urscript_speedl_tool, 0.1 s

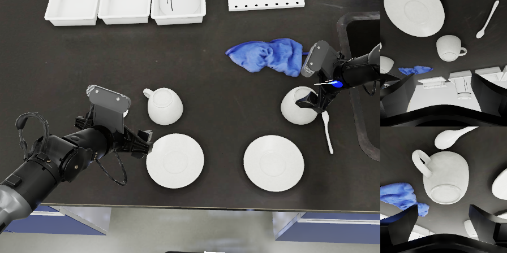R 240 754 457, -48 84 25, -45 2 -90, 86. L -177 647 310, 26 76 59, -92 0 40, 86. Camera 853, -7 90 43, 100 7 0

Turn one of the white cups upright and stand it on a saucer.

speedl(in_tool([0.004, 0.006, 0.009, -0.03, 0.00, -0.02]), a=5) # right
rq_move(0) # right
speedl(in_tool([0.000, 0.000, 0.000, 0.00, 0.00, 0.00]), a=5) # left
rq_move(0) # left
